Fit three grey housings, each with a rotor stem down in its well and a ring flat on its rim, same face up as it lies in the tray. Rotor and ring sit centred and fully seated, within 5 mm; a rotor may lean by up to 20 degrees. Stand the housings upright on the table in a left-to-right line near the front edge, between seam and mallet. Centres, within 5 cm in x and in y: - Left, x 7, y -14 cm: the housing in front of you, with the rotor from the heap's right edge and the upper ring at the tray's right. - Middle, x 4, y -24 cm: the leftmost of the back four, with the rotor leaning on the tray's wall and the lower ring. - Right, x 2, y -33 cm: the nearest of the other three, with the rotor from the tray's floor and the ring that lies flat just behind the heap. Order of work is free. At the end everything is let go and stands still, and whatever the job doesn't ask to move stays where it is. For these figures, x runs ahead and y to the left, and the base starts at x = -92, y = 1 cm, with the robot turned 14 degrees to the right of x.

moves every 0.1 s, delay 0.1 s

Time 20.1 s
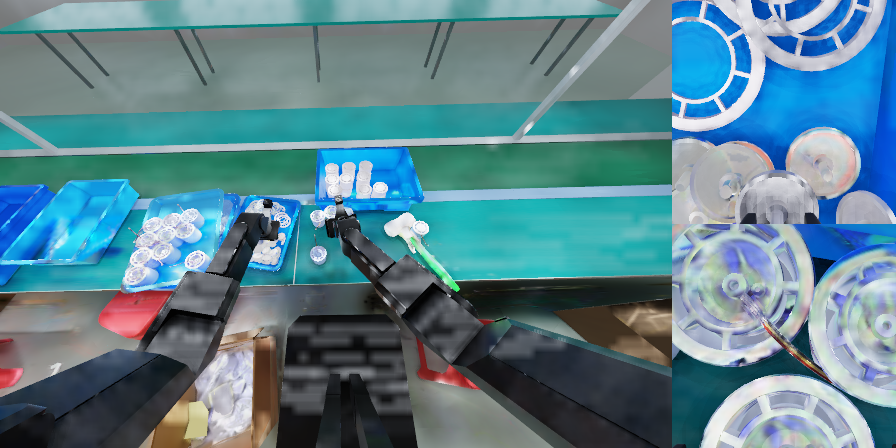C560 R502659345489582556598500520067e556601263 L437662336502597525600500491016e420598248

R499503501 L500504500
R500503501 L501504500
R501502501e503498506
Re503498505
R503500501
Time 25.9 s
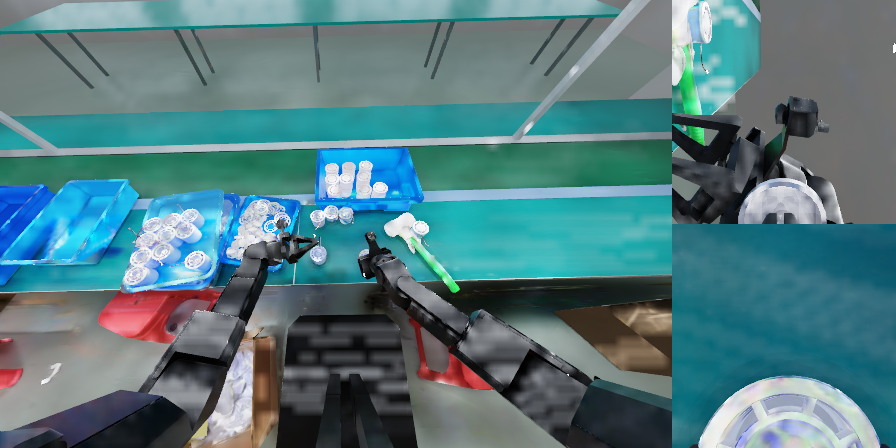C560 R526660312479582553594501535057e592601238 L485631314597500526500400500002e424603230

L495502494
L492501497
L493501497
L494501497
L496500498
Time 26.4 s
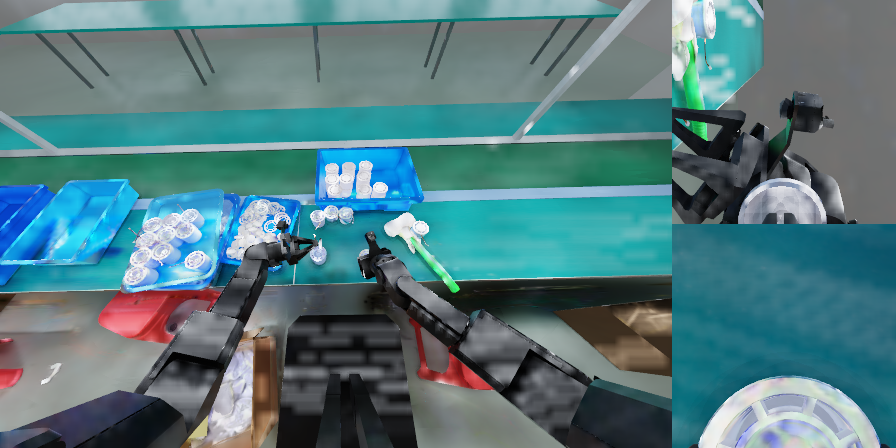C560 R526660312479582553594501535057e591601238 L484631313597501525501400500002e423602230

hold
hold
hold
hold
R500501500500500500518
R500501500500500500518
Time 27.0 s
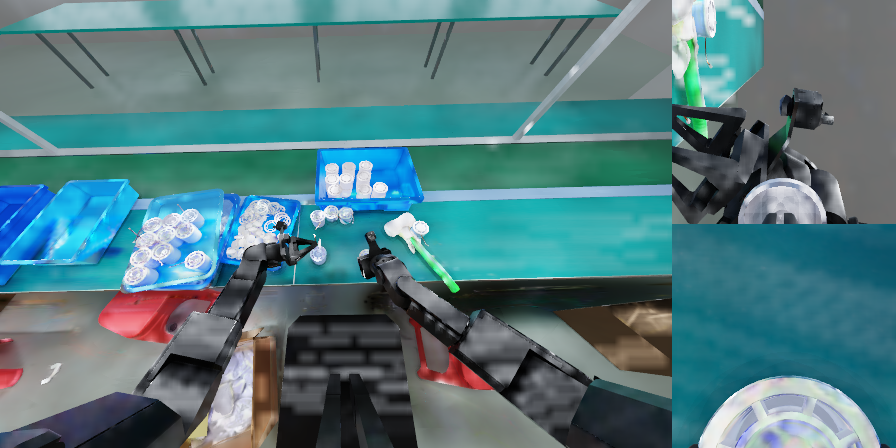C560 R526660312479582553594501535059e591601238 L484631312597501525501400500002e423602230

R500501499499500499513
hold
hold
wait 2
R503484490
R507468480
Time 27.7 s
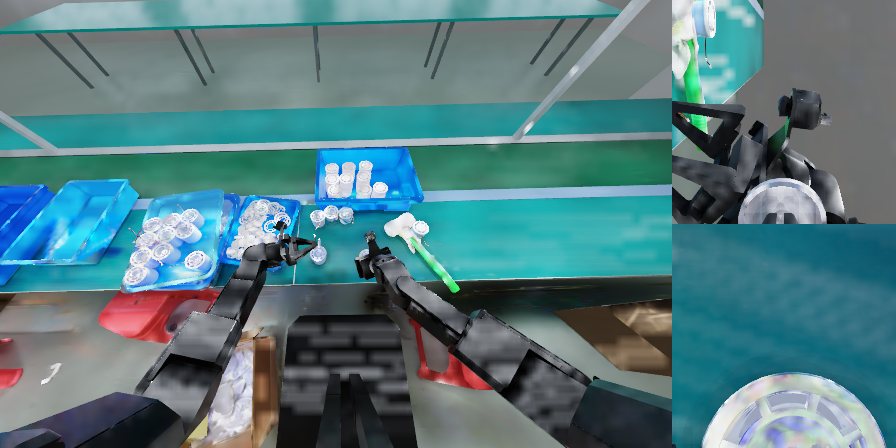C560 R526660311480583552594501534074e592601237 L484631312597501525501400500002e423602230

R501463482502500507500
R497472489502502512500
R493481496501504516496
R492484498500505518500
R494488499499506517495
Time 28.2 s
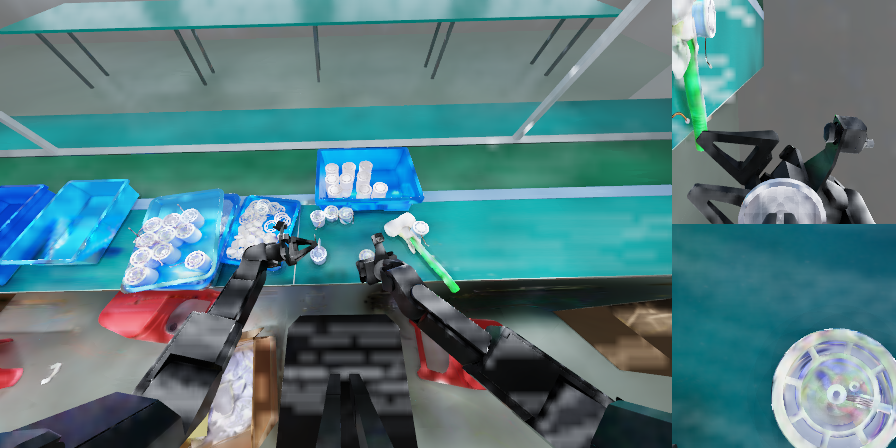C560 R523649304468579552593518530071e595600229 L484631312597501525501400500002e423602230

R492488500500506518500
R489488500500505518500
R487489499499505518500
R488489500499506518494
R490490500499506518494
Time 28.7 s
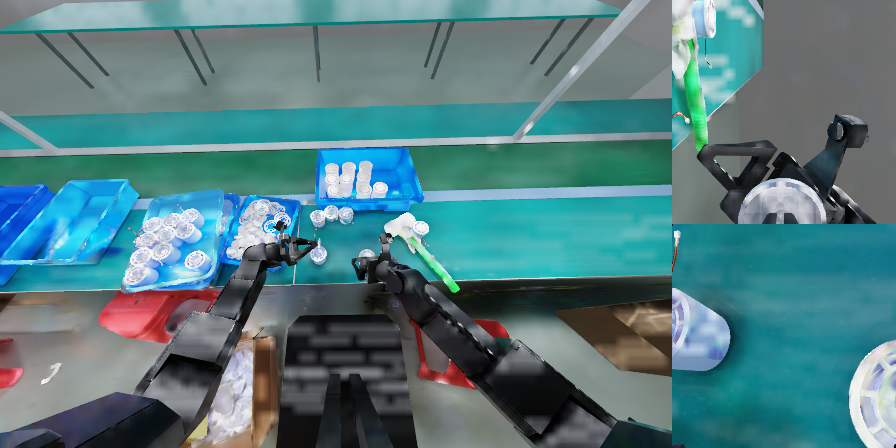C560 R518644304448566555585549521067e594600222 L484631312597501525501400500002e423602230

R490492499499505517495
R491495499498506517500
R491497498497506517500e486504484
R491496498498506517500
R491496498498506517494
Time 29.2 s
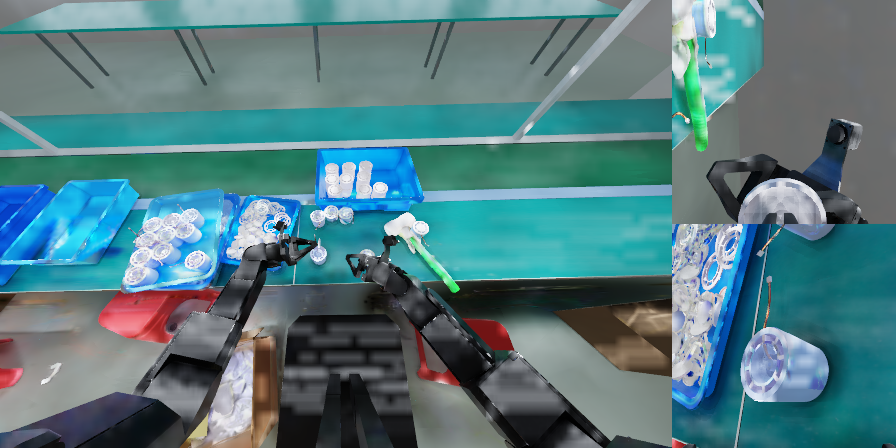C560 R511639304435549558568572515061e590601217 L484631312597501525501400500002e423602230

R492498498497505516494
R492498499497506517495
R490497499498506517500
R489498497497505517500
R490498497497505517500
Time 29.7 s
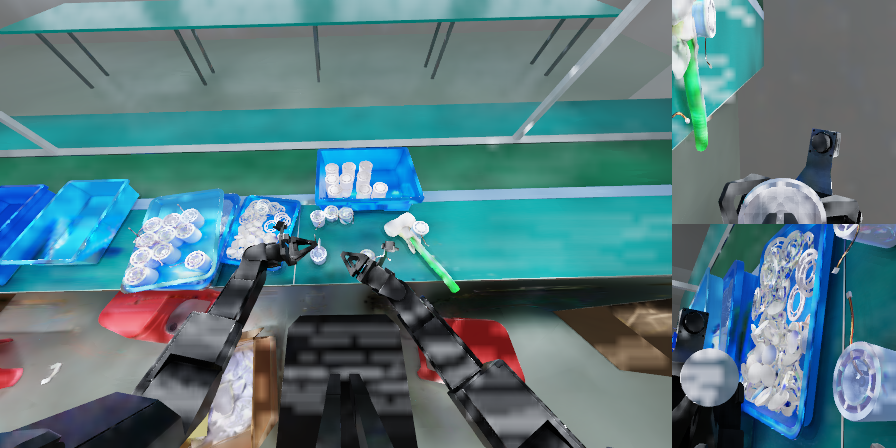C560 R505634304428525564538592507053e583603211 L484631312597501525501400500002e423602230

R491498498498506517494
R491499498497506517494
R490500499497505517495
R491500500497505517500
R490503504497502509500
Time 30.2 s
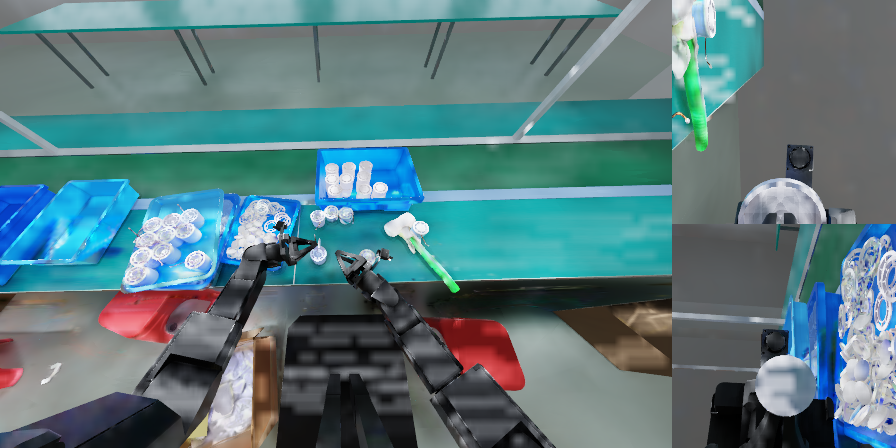C560 R499630303429503571506600502046e575605209 L484631312597501525501400500002e423602230

R490505506498499502500
R492501508
R492498509501498500500
R491495510
R491496508501498501500
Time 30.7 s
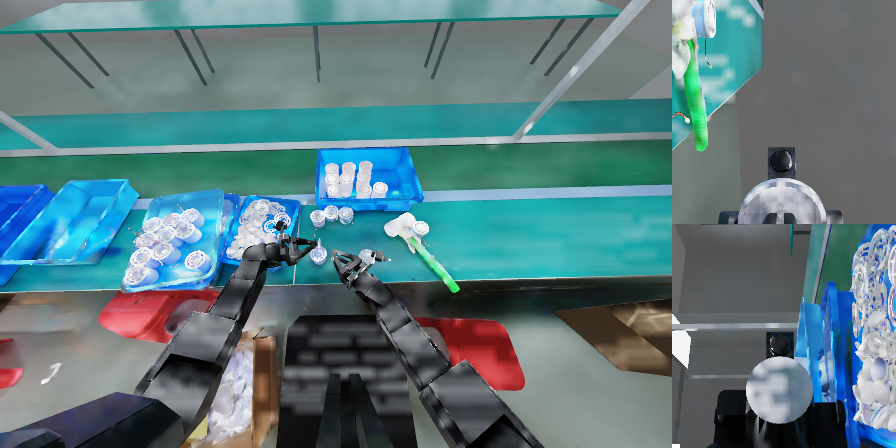C560 R496631305429501571501600499045e571606211 L484631312597501525501400500002e423602230

R491497507501497501500
R491497507
R494497506
R495496504
R496497503
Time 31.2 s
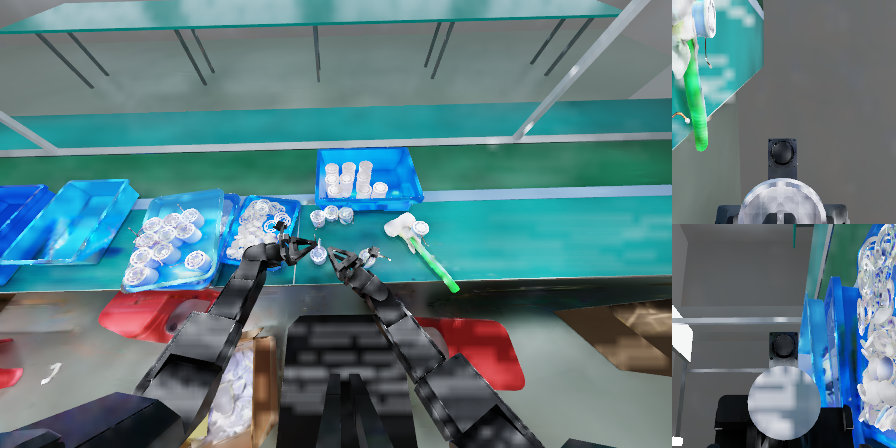C560 R493631306428501569500600499045e569606213 L484631312597501525501400500002e423602230

R497497503
R497497503
R497497503
R498498503
R499499502
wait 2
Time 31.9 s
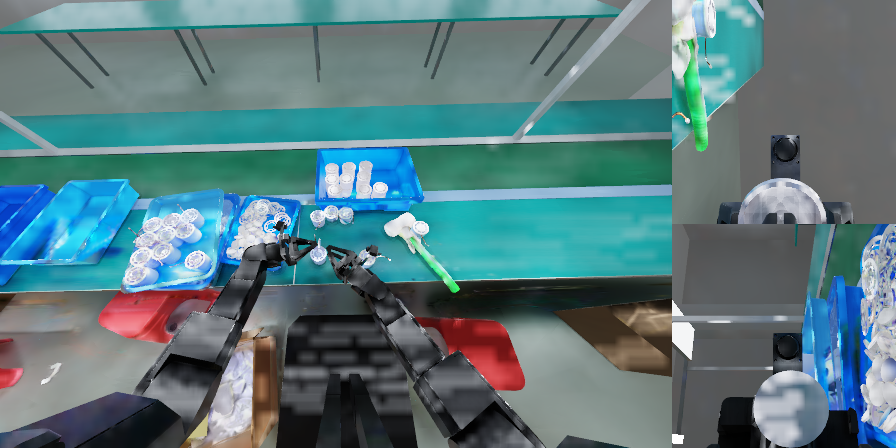C560 R492630307428500569500600500045e569607215 L484631312597501525501400500002e423602230

hold
R495500505500498500500
R491500508500497500500
R493499508
R494500506500498500500
R494503504
R494502506500498500500
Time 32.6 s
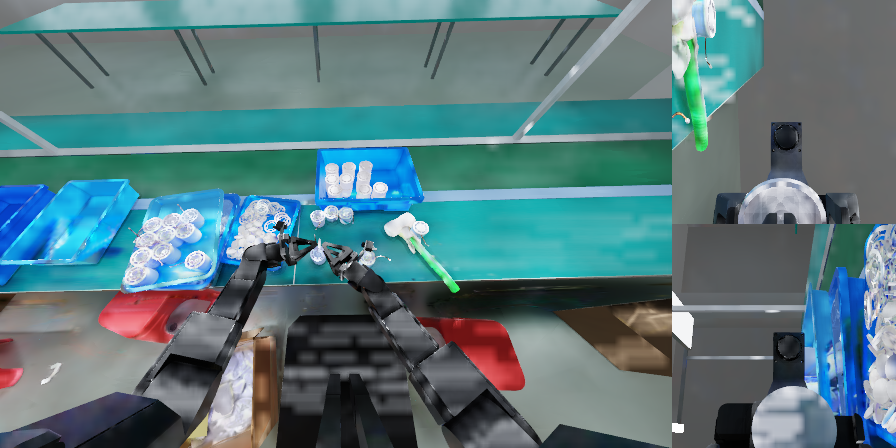C560 R489630310425500566500600500045e568607218 L484631312597501525501400500002e423602230

R494500505
R495501505500498500500
R496501503e504500510
R498501503e505500510
R498502501500498499500
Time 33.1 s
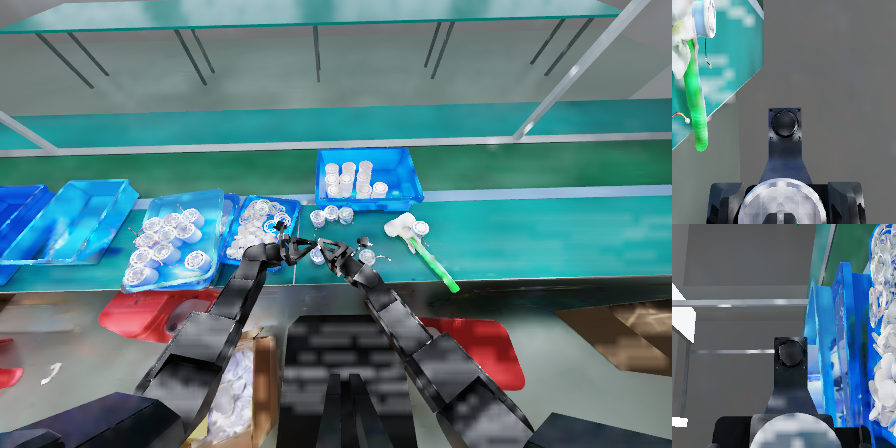C560 R486630312424499564499600500045e567608222 L484631312597501525501400500002e423602230

R504505501
R505504501
R505504501
R505504500
R505504500
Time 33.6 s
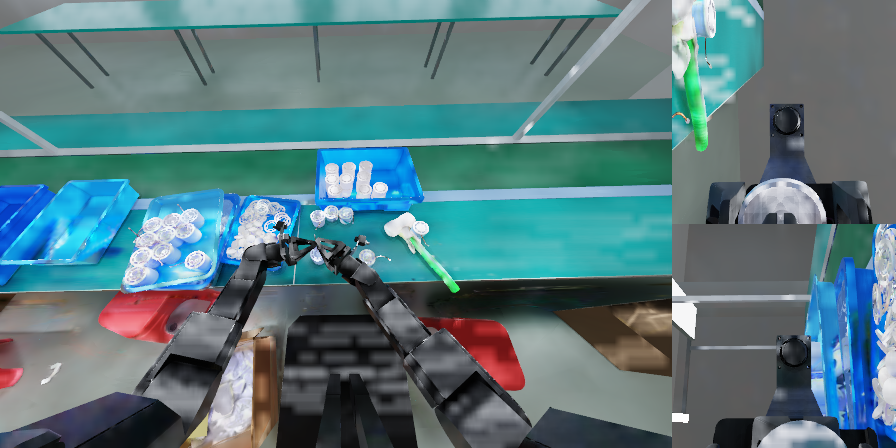C560 R484630313423499563499600500045e567608224 L484631312597501525501400500002e423602230

R505503499
R505503500
R503501500
hold
hold
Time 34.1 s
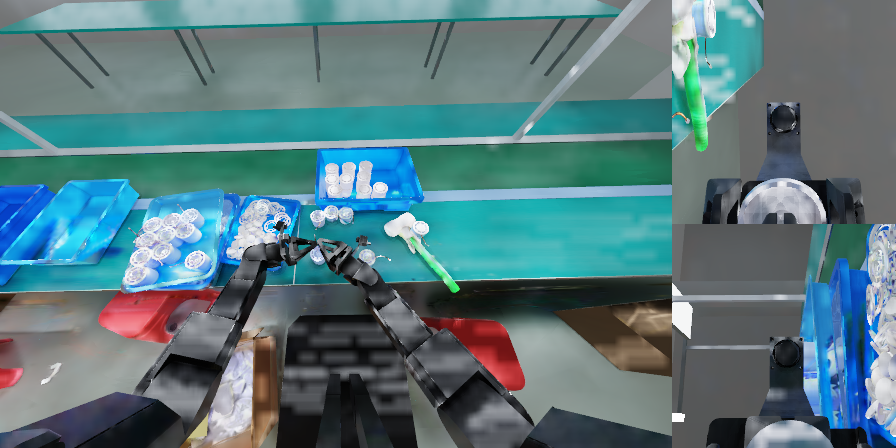C560 R485631313423500563500600500045e568608224 L484631312597501525501400500002e423602230

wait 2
R500500500501500500479
R500500500501500500479
R500501500500500499490
R500501500500499499495
R500499500500499500495
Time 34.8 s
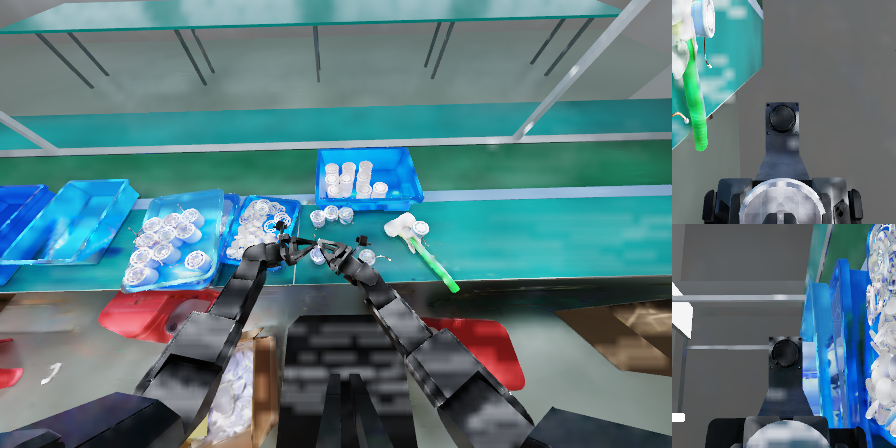C560 R486631313423500563500600500030e568608224 L484631312597500525500400500002e423602230

R500500500500500500495
R500500500500500500505
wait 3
L500501500500500500515
L501501500500500499515
L501500500500500499512
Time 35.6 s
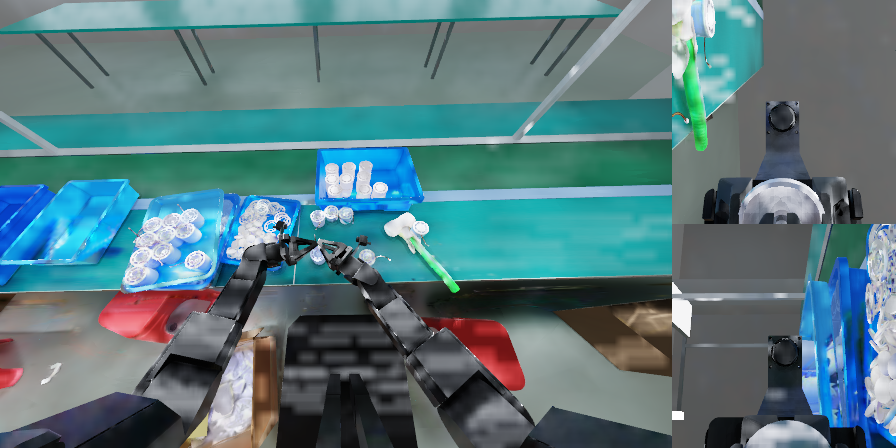C560 R486631313422500563500600500030e568608225 L484631312597500525500400500009e423602230

hold
hold
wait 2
R504501500 L486501501
R508502499 L470501502
R510503500 L466505503
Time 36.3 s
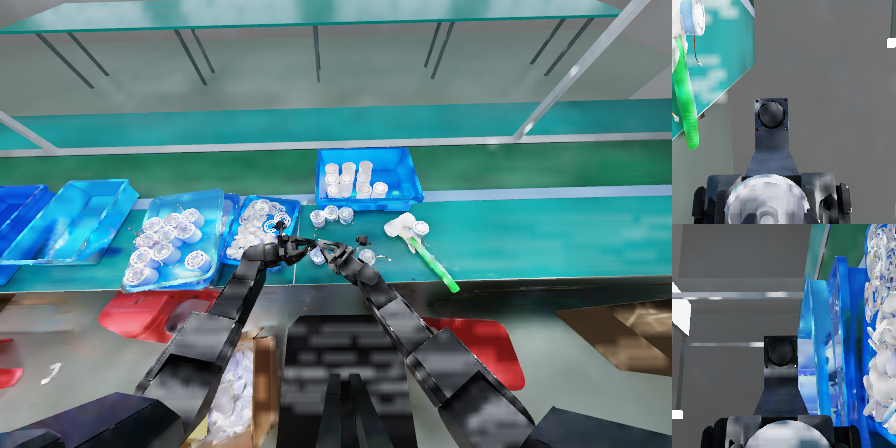C560 R486631313422501562500600499030e569608225 L482630312597498524498400500015e422601230

R508504500502499492500 L469507506500498509500
R504504499504497486500 L478507507500499514500e474487505
R503499499507495484500 L481505509501500518500e473486506
R500496500507494484500 L485503508501503519500
R499495502507494484500 L491499512502502518500
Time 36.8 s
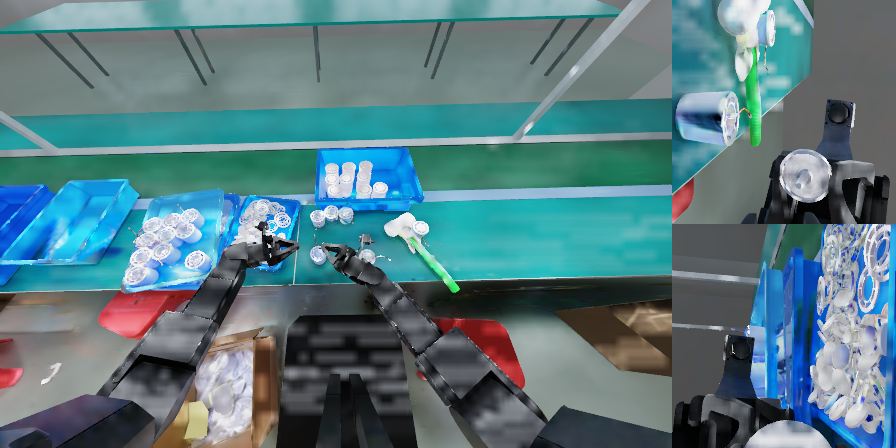C560 R488635311420514558520598504030e573607226 L468636314595518527518402503015e412597230

R499495501508495484500 L492500512503502519500
R499496500508495484500 L490499511503502518500
R499497499507494484500 L489501511502502518500
R499497501507494484500 L490501511502502518500
R499496502507495484500 L491501512502502518500
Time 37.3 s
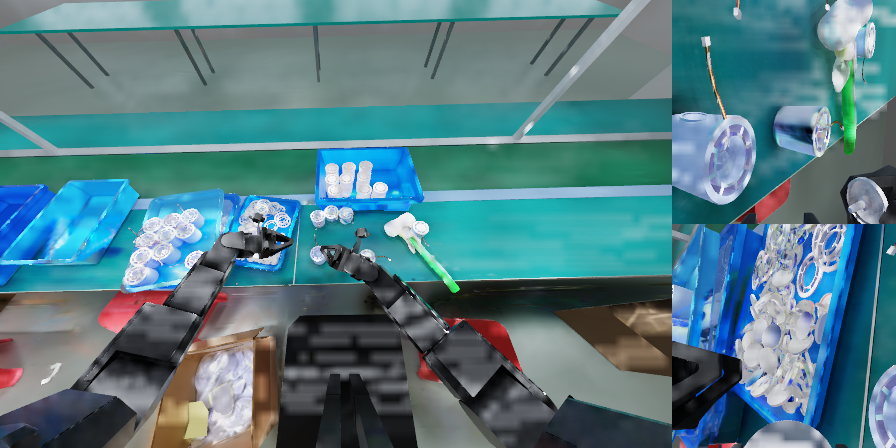C560 R489637311422534553549586517030e578606230 L462640318584548526549413504015e405592233

R498497500507494484500 L491500512502502518500
R497497499507494485500 L491500513502502519500
R498498500506494484500 L490501512502502519500
R498498500506494484500 L491500512502502518500
R497497501507494485500e497500510 L490502512501502518500
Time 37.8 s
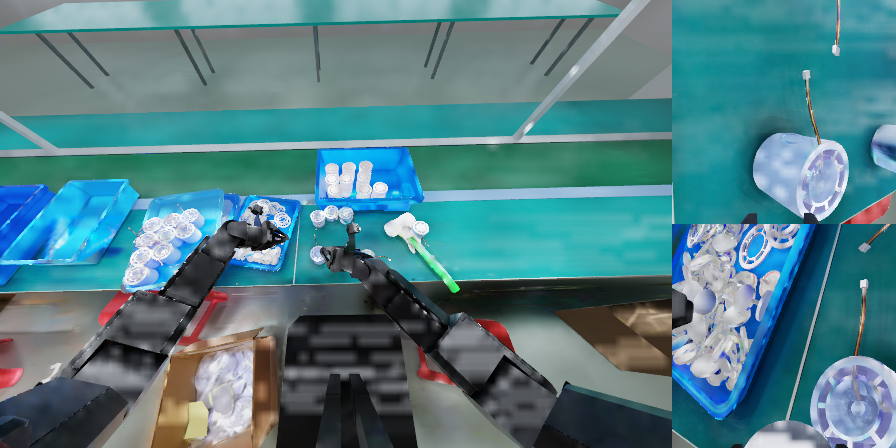C560 R489640310431552550570565530030e579605235 L456643323563573525575434504015e402589239

R498498500507495485500e496500509 L490501512502502518500
R497499500506495485500 L490501512502502518500
R493497499506493485500 L490502511501502518500
R495496502507494484500 L490503512501501519500
R495497501506495484500 L491502512501501518500
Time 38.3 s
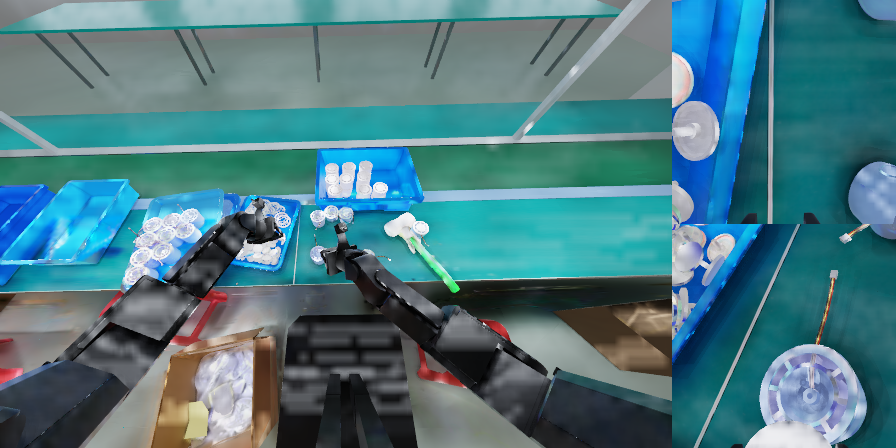C560 R489642310443565549582540542030e579605241 L450647327539589525591459504015e401587245

R494498500506494485500 L494502511501502517500
R493498501506494486500 L494504511500502518500
R492499501506494485500 L495507511500502517500
R492500501506494485500 L498510511500502516500e515504518
R489507503503495492500 L503514507499503509500e515506512
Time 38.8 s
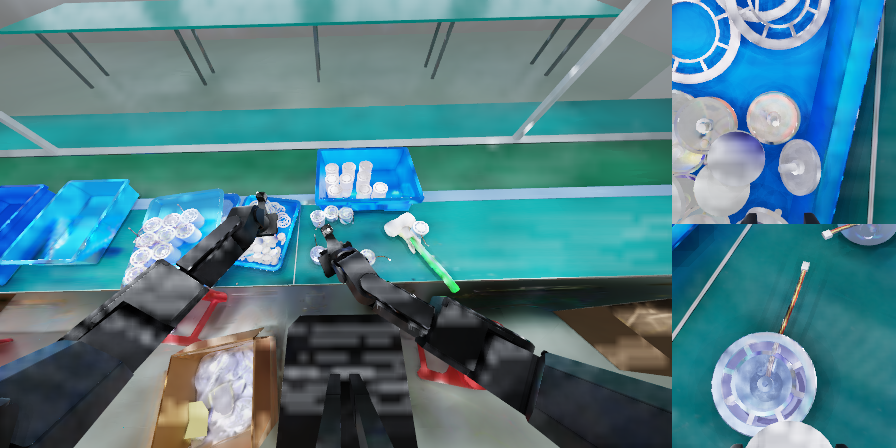C560 R490642310461576553584506554030e577604249 L441649333504596526600495503015e403586255

R489511505501497498500 L507516505
R492513505499498499500 L502513505500502500500
R492510503 L502510505
R492507505500498501500 L504508505
R491506504 L506507505500502500500
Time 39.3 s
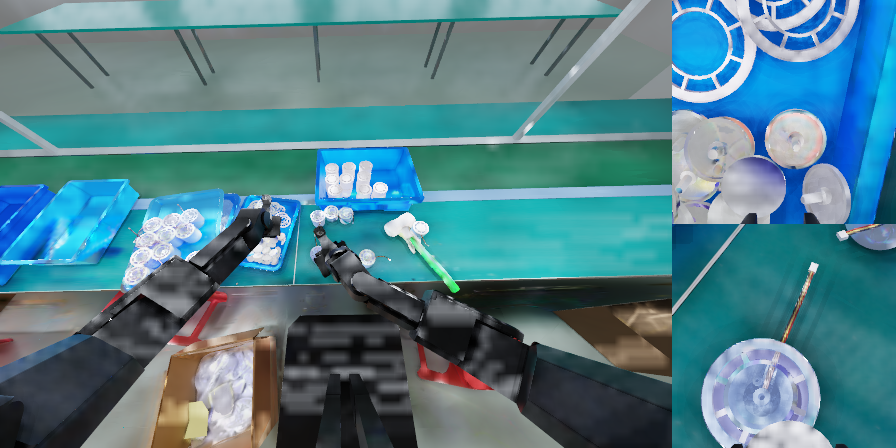C560 R488647312463576553582500558030e574603253 L440655334500597526600500500015e406587257

R493507504499499500500 L506507505
R492506503499498500500 L505507505
R492504503 L506506504499502500500
R494503502e494502498 L506503503
R494501500 L506501504
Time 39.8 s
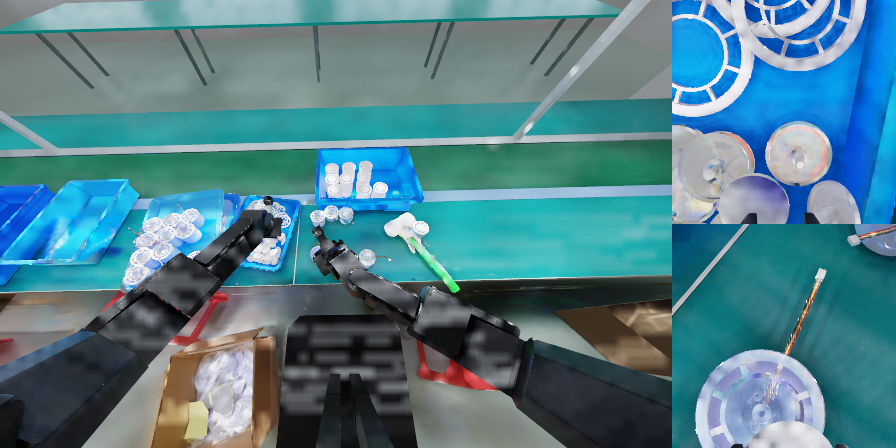C560 R486650313462577552580499560030e573603255 L440658335500597525600501498015e407587258

R495500500 L507500503
R498500501 L507500502
R498500500 L507500502
R498500500 L507500503
R497500500 L505500502
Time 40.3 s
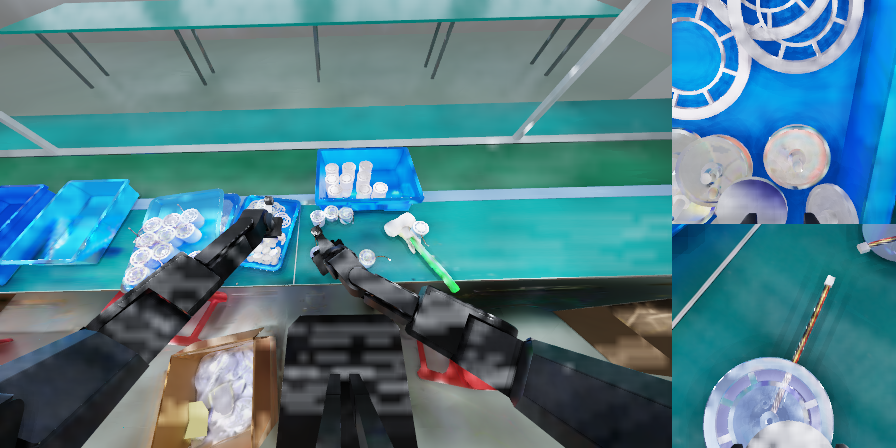C560 R485649314461576552580500560030e572603255 L441658336500597525600501498015e407587259

R498501499 L502500501
hold
hold
R501502499
R500502499
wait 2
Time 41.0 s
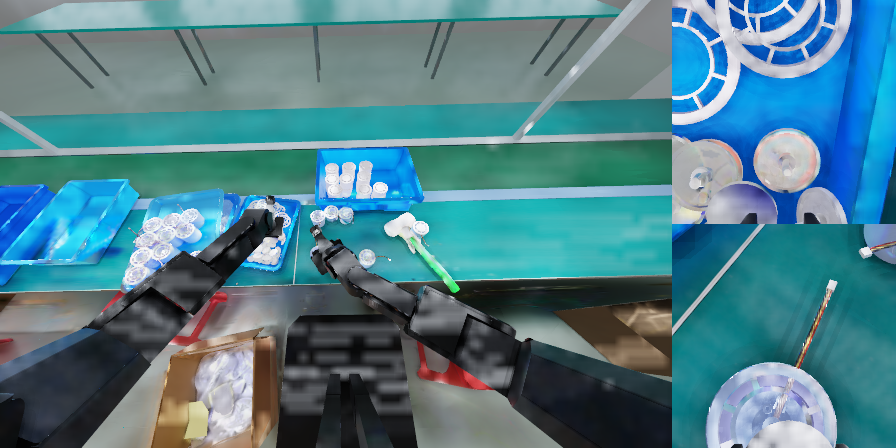C560 R485649314461576552580500560030e571603255 L442658336500597525600500497015e408587259

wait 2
R497505501500499500500 L501506501
R494510503500497500500 L502512503500502500500
R494513503 L501515502
R496511505500498500500 L499514501500501500500
R496506503 L498509501
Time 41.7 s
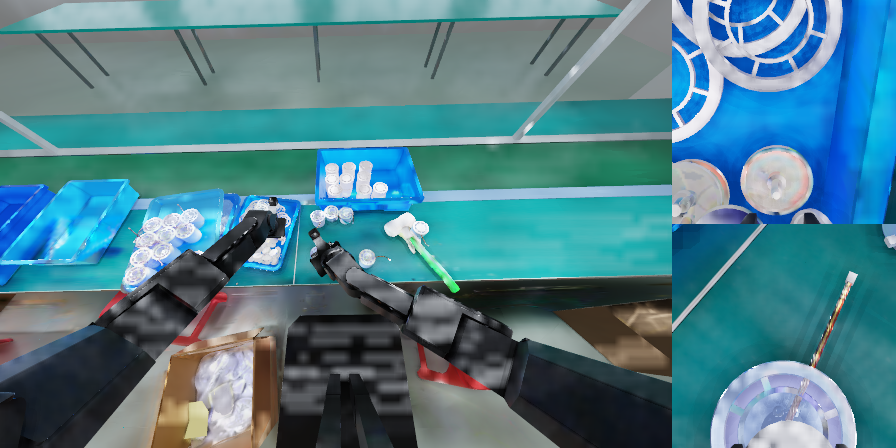C560 R484653314460576551579500562030e570603255 L443661337501597525600500495015e409588261

R498504505 L498508500
R496501507 L500507502500501501500
R496501506500499500500 L501506501
R496499506 L500506501500501500500
R497499507 L499507501
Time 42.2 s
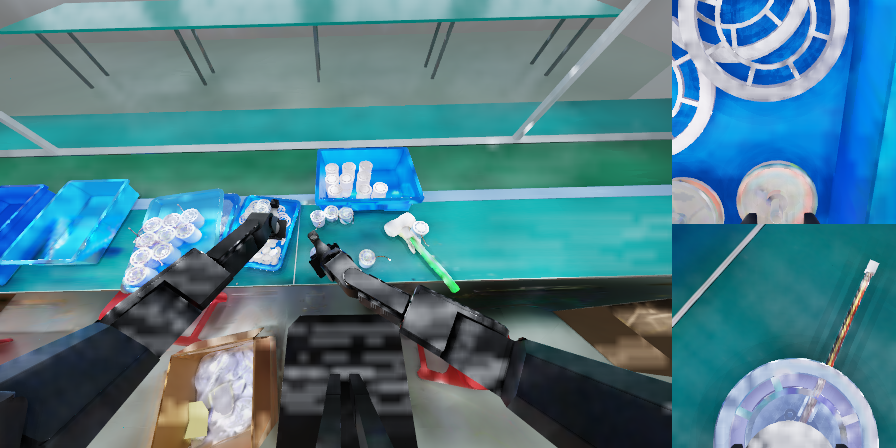C560 R482657314460577550578500563030e569604255 L443665338502597525600500494015e411588262

R497499506500499501500 L498506501500501501500
R497498505 L500505501
R499497506 L500503501
R499497506 L500502501
R499497506
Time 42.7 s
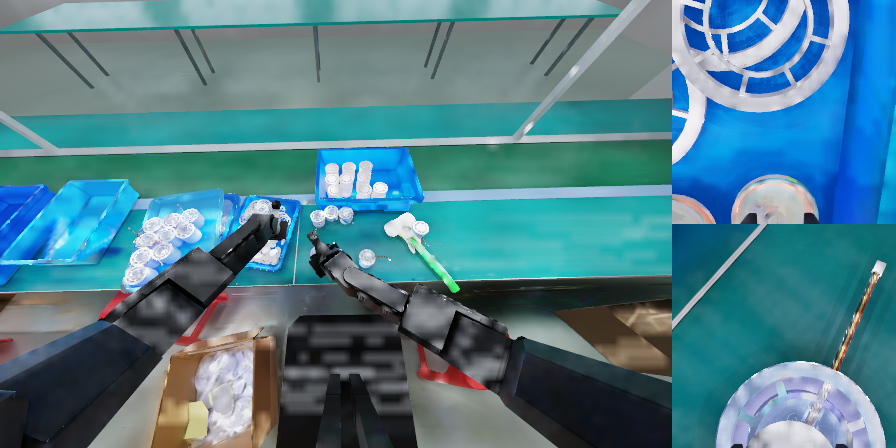C560 R482657314459577549577501563030e568603255 L443667338502597525600500492015e412588263

R499497505
R499499501
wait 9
R500500501
R500500502
R500500502
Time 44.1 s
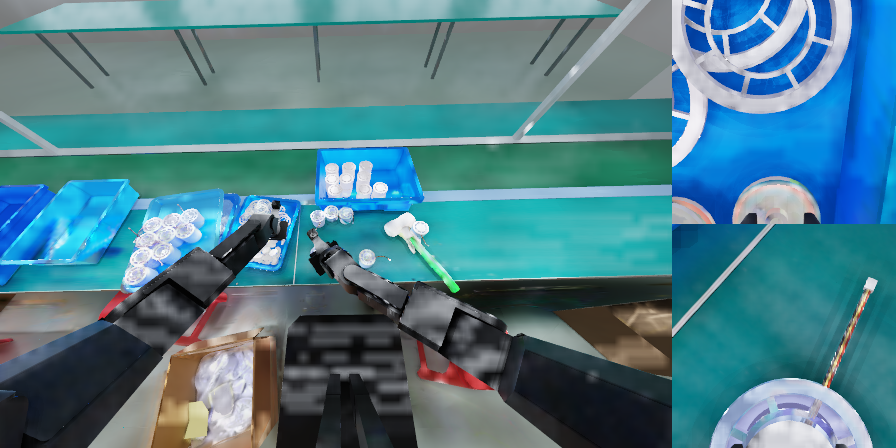C560 R482656315459577549577501564030e568603257 L443668338502597525600500492015e412588263

hold
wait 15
R501500500
R501500500500500500539
R501500500500500500539
R501500500500500500527
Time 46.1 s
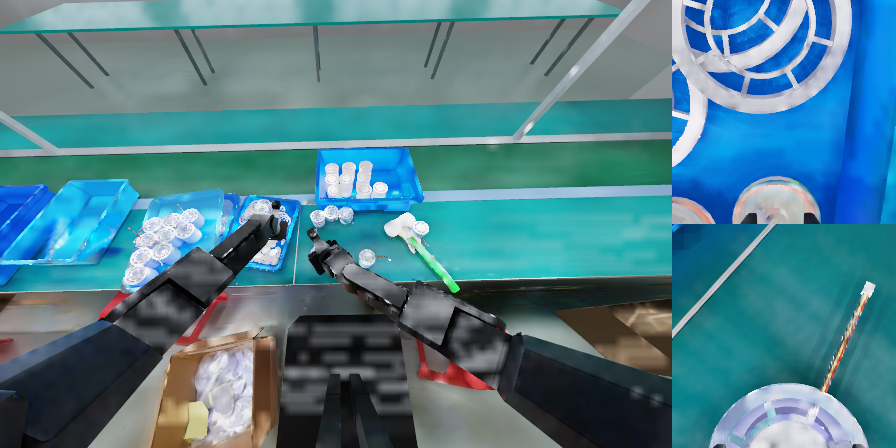C560 R481656316459577549577501564051e568603257 L443668338502597525600500492015e412588263

R501500500500500500507
hold
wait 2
R501504499
R500507498
R501510497
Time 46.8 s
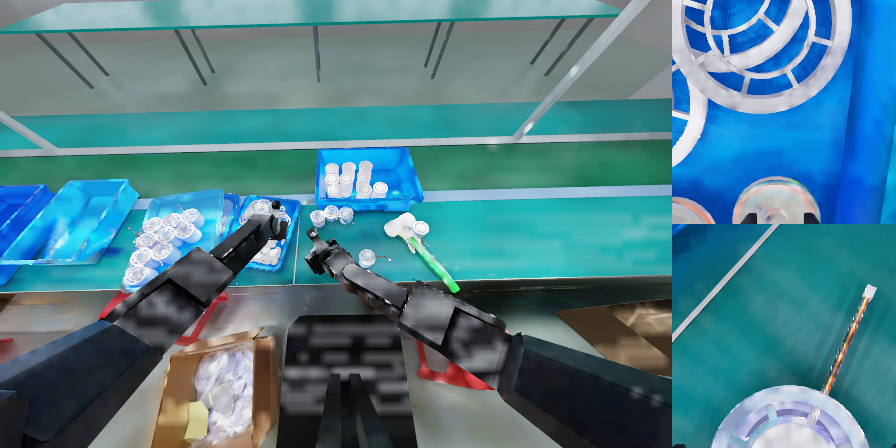C560 R481656316458576550577501564067e568603257 L443668338502597525600500492015e412588263

R501509497
R500508496
R498509496
R498508496
R498506496
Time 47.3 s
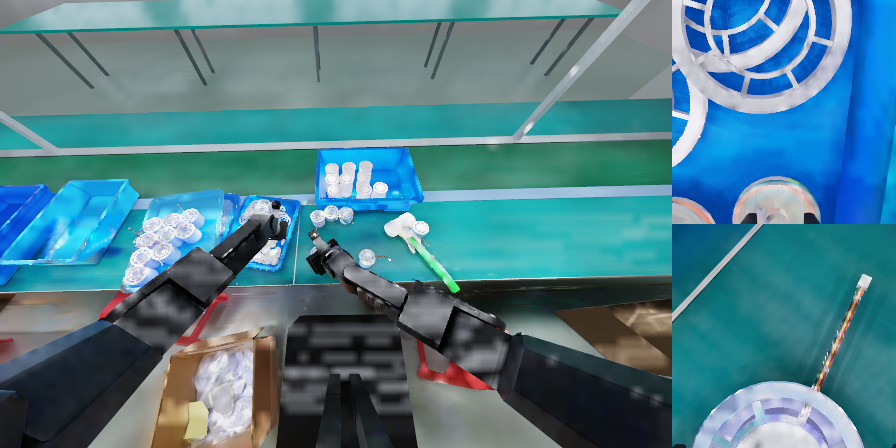C560 R482659316459576550577500563067e568603257 L443668338502597525600500492015e412588263

R497503497
R498503497
R497502497
R498502497
R498502497
R499502497
R500502497
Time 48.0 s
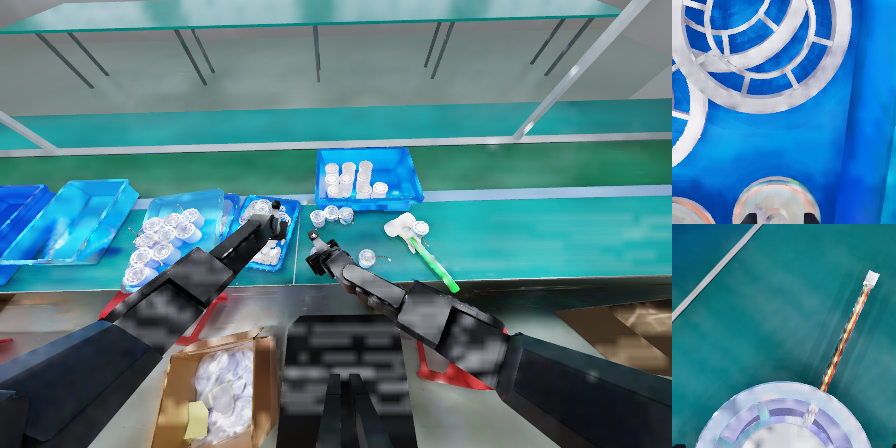C560 R482660316459576550577500564067e567603257 L443668338502597525600500492015e412588263

R500502497
R500502498
R500501498
hold
hold
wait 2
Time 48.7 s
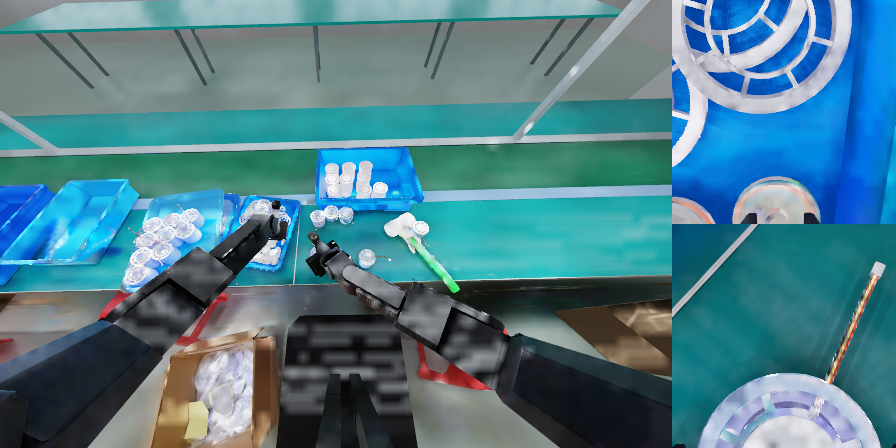C560 R482660315459576550577501564067e567603257 L443668338502597525600500492015e412588263

hold
R499500500500500500483
R499500500500500500483
R499499501500500500491
R500500501500500500493
R499500501500500500493
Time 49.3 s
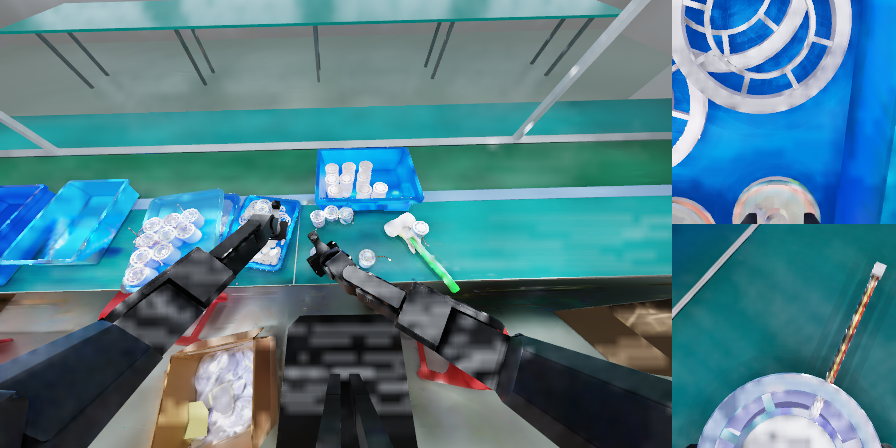C560 R482660315459576549577501564058e567603257 L443668338502597525600500492015e412588263

R500500501500500500493
R499494500
R500488501
R496487498
R492488496
R489493493
R487496492
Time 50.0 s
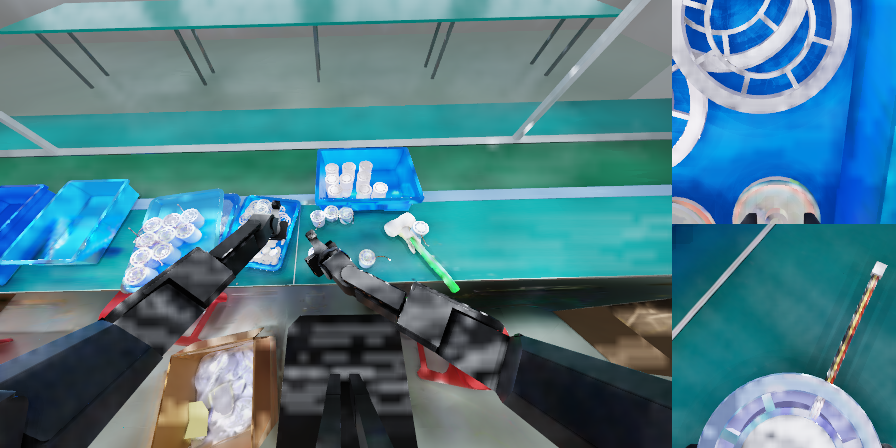C560 R481658314459577548577501563059e567603257 L443668338502597525600500492015e412588263

R489496494
R494500497
R498505499
R499504499
R500506499
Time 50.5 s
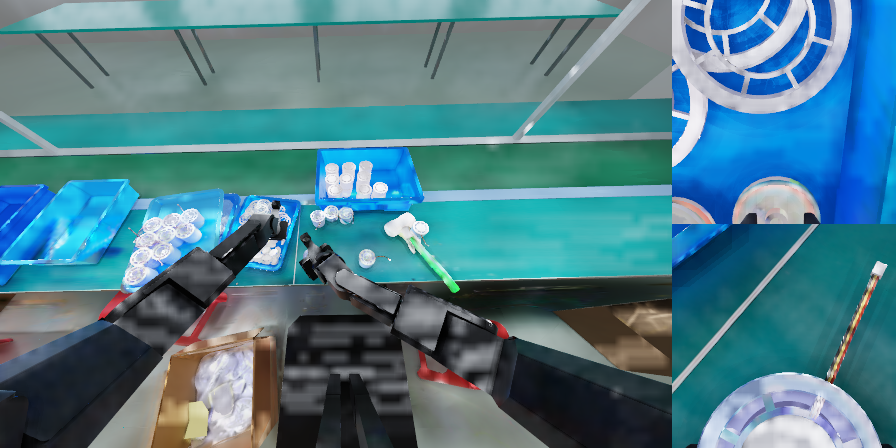C560 R476657312458576549577502564059e564604256 L443668338502597525600500492015e412588263

R501507500
R502508499
R501508499
R501506499
R501504499
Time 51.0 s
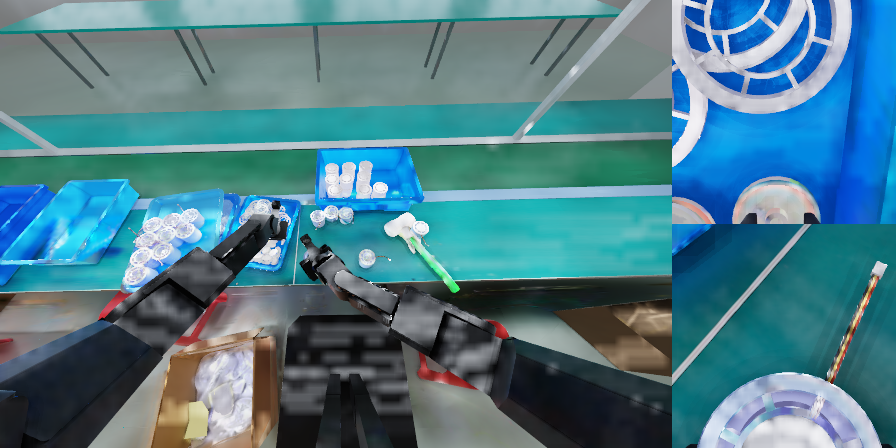C560 R476659312458576549577501563059e563604255 L443668338502597525600500492015e412588263

hold
hold
R501501500500500500517 L500500500500500500484
R500501500501500500517 L500501500500500500484
R501500500501500500512
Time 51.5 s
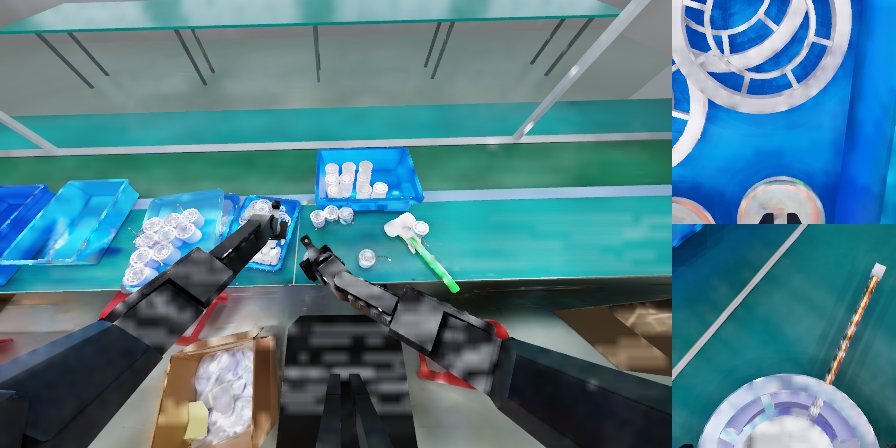C560 R476660312458576549577501563068e563604255 L443668338502597525600500492003e412588263

hold
hold
hold
R509485491 L500490500
R517470481 L500479500
R515468483500501506500 L501466500
